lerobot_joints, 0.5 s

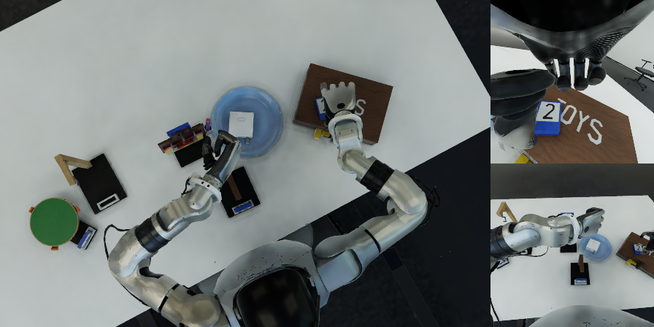R joints -20 -78 36 -18 -24 44 33, 301 -291 107, 0 2 -100, -94 34 1, 75, tips -14 -48 139, -17 -140 133, 5 -76 88, 19 -80 86, 30 -85 75. L joints -62 44 -52 -24 80 -27 -30, 330 -17 219, 87 10 -48, 5 -99 -11, 20, tips -1 79 134, -3 113 133, 7 79 84, 22 81 85, 36 82 77. Camera 183 -22 1339, 6 -3 -100, -40 -92 0
{"right_j1.pos": -19.8, "right_j2.pos": -77.8, "right_j3.pos": 35.7, "right_j4.pos": -17.8, "right_j5.pos": -24.4, "right_j6.pos": 43.7, "right_j7.pos": 33.2, "right_grip.pos": 90, "right_thumb_x.pos": -14.1, "right_thumb_y.pos": -47.6, "right_thumb_z.pos": 139.1, "right_index_x.pos": -16.7, "right_index_y.pos": -140.2, "right_index_z.pos": 132.8, "right_middle_x.pos": 5.1, "right_middle_y.pos": -76.0, "right_middle_z.pos": 87.5, "right_ring_x.pos": 19.2, "right_ring_y.pos": -79.6, "right_ring_z.pos": 85.6, "right_little_x.pos": 30.3, "right_little_y.pos": -84.8, "right_little_z.pos": 75.2, "left_j1.pos": -62.2, "left_j2.pos": 43.6, "left_j3.pos": -51.6, "left_j4.pos": -24.1, "left_j5.pos": 79.7, "left_j6.pos": -26.6, "left_j7.pos": -30.2, "left_grip.pos": 24, "left_thumb_x.pos": -1.2, "left_thumb_y.pos": 79.4, "left_thumb_z.pos": 133.5, "left_index_x.pos": -3.5, "left_index_y.pos": 113.2, "left_index_z.pos": 133.4, "left_middle_x.pos": 6.7, "left_middle_y.pos": 78.7, "left_middle_z.pos": 84.5, "left_ring_x.pos": 21.6, "left_ring_y.pos": 81.0, "left_ring_z.pos": 84.6, "left_little_x.pos": 35.6, "left_little_y.pos": 81.9, "left_little_z.pos": 77.0}

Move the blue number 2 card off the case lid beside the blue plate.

{"right_j1.pos": -19.1, "right_j2.pos": -77.8, "right_j3.pos": 35.4, "right_j4.pos": -17.8, "right_j5.pos": -25.1, "right_j6.pos": 44.1, "right_j7.pos": 32.9, "right_grip.pos": 94, "right_thumb_x.pos": -14.0, "right_thumb_y.pos": -47.9, "right_thumb_z.pos": 139.2, "right_index_x.pos": -16.6, "right_index_y.pos": -139.9, "right_index_z.pos": 132.9, "right_middle_x.pos": 5.1, "right_middle_y.pos": -75.9, "right_middle_z.pos": 87.7, "right_ring_x.pos": 19.2, "right_ring_y.pos": -79.6, "right_ring_z.pos": 85.6, "right_little_x.pos": 30.3, "right_little_y.pos": -84.9, "right_little_z.pos": 75.1, "left_j1.pos": -62.2, "left_j2.pos": 43.6, "left_j3.pos": -51.6, "left_j4.pos": -24.1, "left_j5.pos": 79.7, "left_j6.pos": -26.6, "left_j7.pos": -30.2, "left_grip.pos": 29, "left_thumb_x.pos": -1.1, "left_thumb_y.pos": 79.7, "left_thumb_z.pos": 133.4, "left_index_x.pos": -3.4, "left_index_y.pos": 112.8, "left_index_z.pos": 133.3, "left_middle_x.pos": 6.7, "left_middle_y.pos": 78.7, "left_middle_z.pos": 84.5, "left_ring_x.pos": 21.6, "left_ring_y.pos": 81.0, "left_ring_z.pos": 84.6, "left_little_x.pos": 35.6, "left_little_y.pos": 81.9, "left_little_z.pos": 76.9}
